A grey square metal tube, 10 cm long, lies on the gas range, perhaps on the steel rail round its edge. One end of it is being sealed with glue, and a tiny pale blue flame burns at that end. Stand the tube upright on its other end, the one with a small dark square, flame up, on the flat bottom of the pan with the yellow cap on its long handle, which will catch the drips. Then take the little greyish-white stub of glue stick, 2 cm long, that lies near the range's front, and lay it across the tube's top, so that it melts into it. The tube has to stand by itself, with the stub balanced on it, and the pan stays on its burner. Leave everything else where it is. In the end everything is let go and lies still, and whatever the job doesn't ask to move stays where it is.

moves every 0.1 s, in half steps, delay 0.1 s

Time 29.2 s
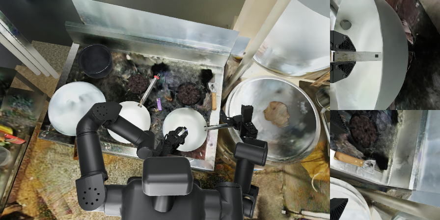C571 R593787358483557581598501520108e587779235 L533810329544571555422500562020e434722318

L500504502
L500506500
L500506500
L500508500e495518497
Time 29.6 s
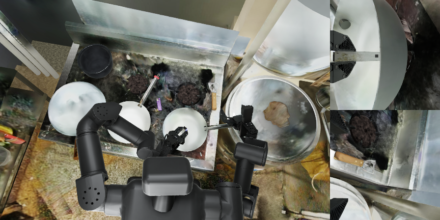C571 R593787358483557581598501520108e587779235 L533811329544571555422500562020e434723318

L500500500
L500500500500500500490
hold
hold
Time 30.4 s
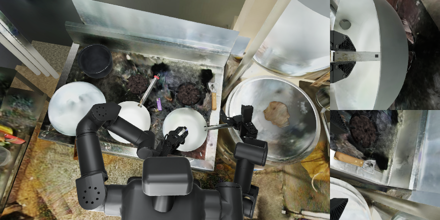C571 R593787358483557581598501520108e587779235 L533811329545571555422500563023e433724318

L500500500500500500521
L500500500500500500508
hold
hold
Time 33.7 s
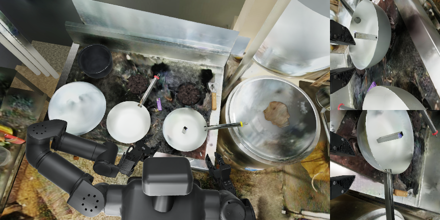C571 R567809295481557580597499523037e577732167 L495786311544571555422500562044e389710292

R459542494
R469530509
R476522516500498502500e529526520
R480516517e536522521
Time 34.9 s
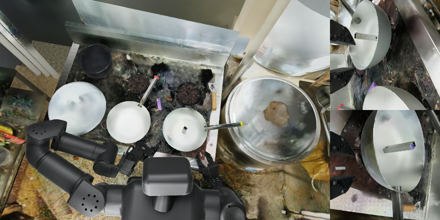C571 R557820299479557579597500525037e585741173 L496786311544571555422500562044e389710292

hold
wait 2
R500504502500498498500
R501508504
R499516504500498500483
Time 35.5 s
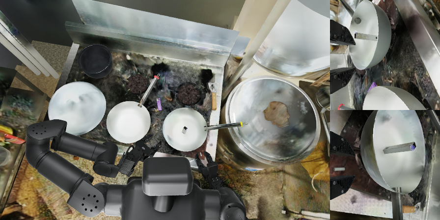C571 R556820300479557579597500526037e586743174 L496786311544571555422500563044e389710292

R499520504500498500483
R498520502500498500488
R496516503
R496514503
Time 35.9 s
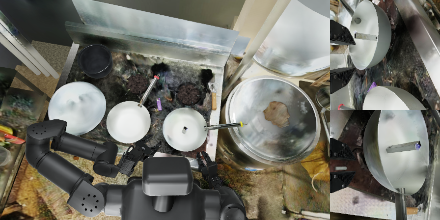C571 R556824300478557579596499527021e586745175 L496786311544571555422500563044e389710292

R498514502
R498510500
R498508500
R498506500
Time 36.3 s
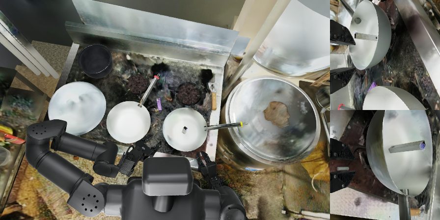C571 R556827300478557579596499527021e586746176 L496786311544571555422500563044e389710292

R498504500500498500479
R498502500500498500479
R500500500500500500487
hold
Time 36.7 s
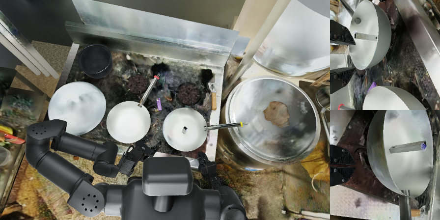C571 R556827300478557579596499527005e586746176 L496786311544571555422500563044e389710292

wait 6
R502498498
R505494495
R515484490
R520476485
R523468480
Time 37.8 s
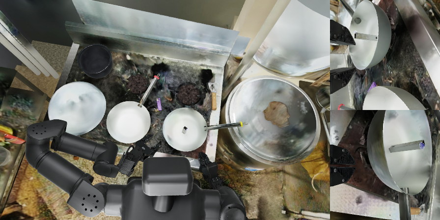C571 R558824298478557579596500527005e586742174 L496786311544571555422500563044e389710292

R525464478
R525460480
R523458482498496500496
R518454485495486495496
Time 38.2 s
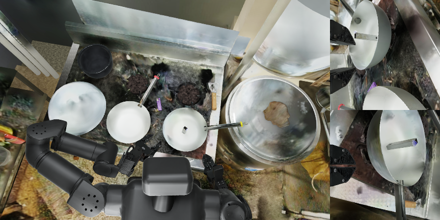C571 R562817295478557579596500527005e588735172 L496786311544571555422500563044e389710292

R516454487493480491496
R511450490490472489496
R509450493488466488496
R508446499490464485496
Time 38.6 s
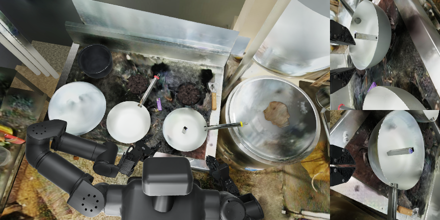C571 R565807292467565568589498546005e597724173 L496786311544571555422500563044e389710292

R506446501492462487496
R499448508492462489496
R498450514492462489496
R492450526494462491496
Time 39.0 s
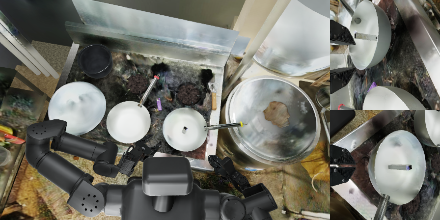C571 R564799291456572554576497565005e606719178 L496786311544571555422500563044e389710292

R489454534497462492496
R484460541497460494496
R483468545497460494496
R482476550499460496496
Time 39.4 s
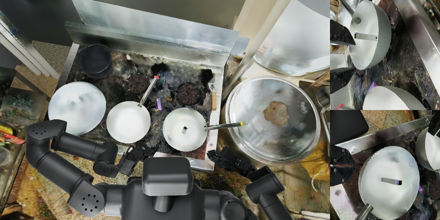C571 R560791297445577533551499586005e622721197 L496786311544571555422500563044e389710292

R480480550498460498496
R477486548498462498496
R475490548498460500496
R475496545496460503496
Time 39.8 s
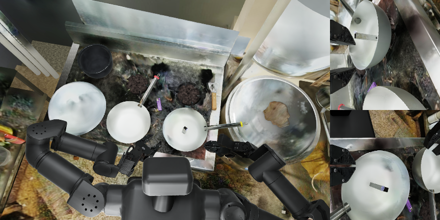C571 R555788306438577515525501597005e632718221 L496786311544571555422500563044e389710292

R479500544496462503496
R478502542497462505496
R479504544497462507496
R479508544495462507496
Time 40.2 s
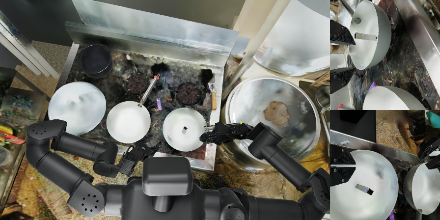C571 R550787315433574496497503600005e633710246 L496786311544571555422500563044e389710292

R480512542495462507496
R480516540495464509496
R480518540496464511496
R480520542496464513496
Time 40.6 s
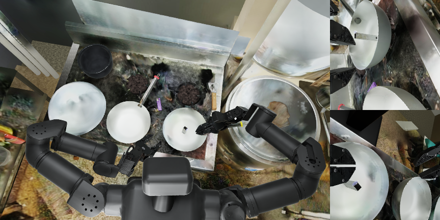C571 R545788323431568475469504595005e627706270 L496786311544571555422500563044e389710292

R480522542498466512496
R486518527499480506496
R487518520497484507496
R489514520498482511496
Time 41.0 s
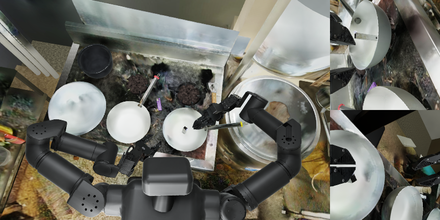C571 R543791329432563461452503588005e617712285 L496786311544571555422500563044e389710292

R487518522499484508496
R490514516499490506496
R492510511499492504496
R494510511499494504496
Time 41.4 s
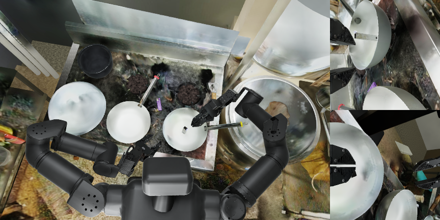C571 R541794332433559454444502583005e610718292 L496786311544571555422500563044e389710292

R492510511501494504496
R493510509501494504496
R493504507
R495506505
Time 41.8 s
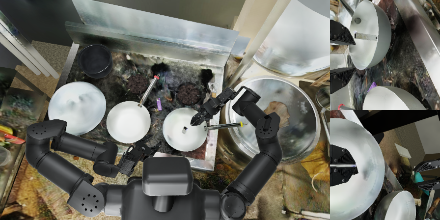C571 R540796334434557452441500581005e606722295 L496786311544571555422500563044e389710292

R495504507
R497502505
hold
hold
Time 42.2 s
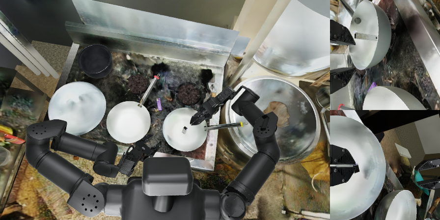C571 R540797334434557452441500581005e604723295 L496786311544571555422500563044e389710292

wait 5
R495500497
R491500493
R484500486
R479502481
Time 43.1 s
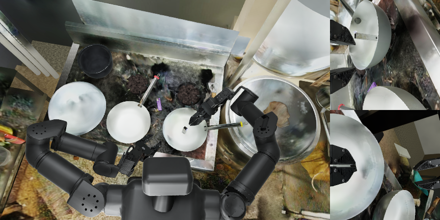C571 R537797333433557452441500581005e605722295 L496786311544571555422500563044e389710292

R476502479
R479502481
R483502484
R488502490
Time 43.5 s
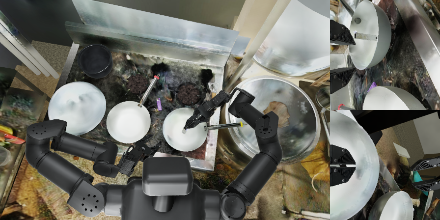C571 R532797329433557452441500581005e606721295 L496786311544571555422500563044e389710292

R495506495
R497512496
R497516496
R499514496
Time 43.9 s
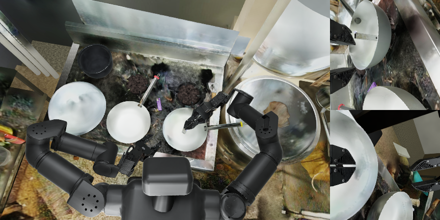C571 R531798329433557452441500581005e606721295 L496786311544571555422500563044e389710292

R500512498
R500512498
R502508498
R502506500
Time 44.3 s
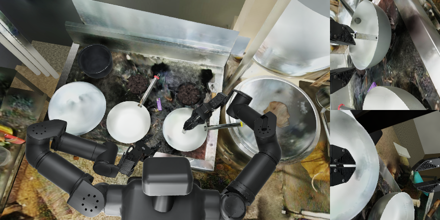C571 R531800328433557452441500581005e605722295 L496786311544571555422500563044e389710292

R502504500
hold
hold
R502502498500500498520
R502502498500500498520
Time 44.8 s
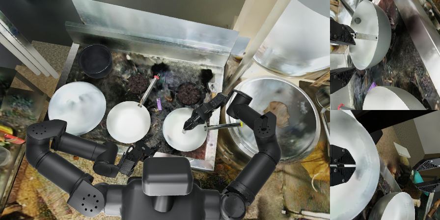C571 R531800328434557452441500581008e605722295 L496786311544571555422500563044e389710292

R500500500500500500516
R500500502500502500506
hold
hold
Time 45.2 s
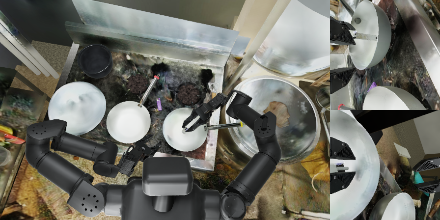C571 R531800328434557452441500581024e605722295 L496786311544571555422500563044e389710292

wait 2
R502492502
R502484502
R509466507500500500522
R518452511500498500522
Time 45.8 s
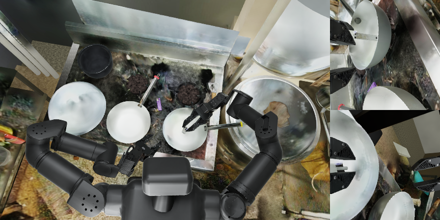C571 R531798328433557452442500581026e606720294 L496786311544571555422500563044e389710292

R530446524502500500516
R538448533502500500506
R533462529
R522476521
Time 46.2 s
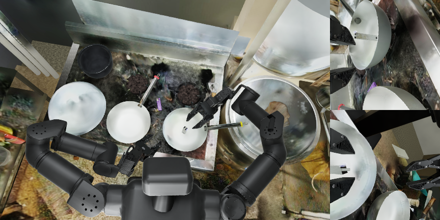C571 R538788333434557452441501581045e608716294 L496786311544571555422500563044e389710292

R510490511
R503496506
hold
hold
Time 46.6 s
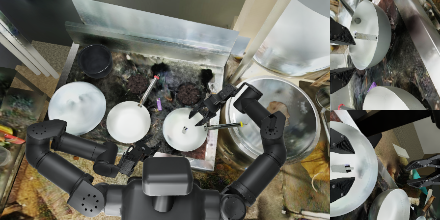C571 R540787334434558452442501581045e608716294 L496786311544571555422500563044e389710292

hold
hold
hold
hold
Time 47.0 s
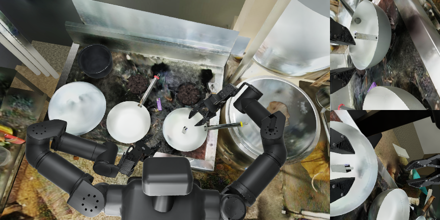C571 R540787334434558452442500581045e608716294 L496786311544571555422500563044e389710292

hold
hold
hold
hold
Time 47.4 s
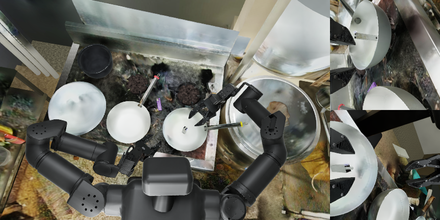C571 R540787334434558452441500581045e608716294 L496786311544571555422500563044e389710292

hold
hold
hold
hold
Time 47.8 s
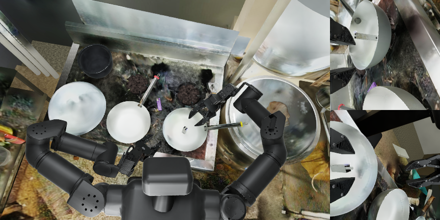C571 R540787334434558452441500581045e608716294 L496786311544571555422500563044e389710292

done
